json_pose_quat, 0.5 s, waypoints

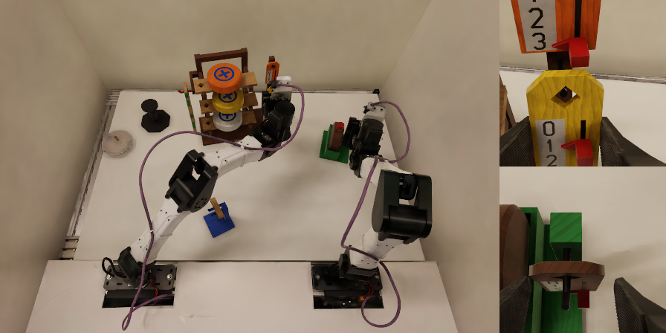R 454 -388 122, 88 -24 -41, -26 -97 1, 51. L 545 -94 211, 100 8 -2, 8 -100 2, 40. Camera -166 -8 964, 50 -1 -86, 0 -100 1
{"right": {"position": [0.454, -0.388, 0.122], "rotation": [0.075, 0.834, -0.108, 0.536], "gripper": 0.051}, "left": {"position": [0.545, -0.094, 0.211], "rotation": [0.020, -0.715, -0.034, -0.698], "gripper": 0.040}}

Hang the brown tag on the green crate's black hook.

{"right": {"position": [0.454, -0.388, 0.123], "gripper": 0.050}, "left": {"position": [0.558, -0.091, 0.204], "rotation": [0.027, -0.714, -0.042, -0.698], "gripper": 0.029}}
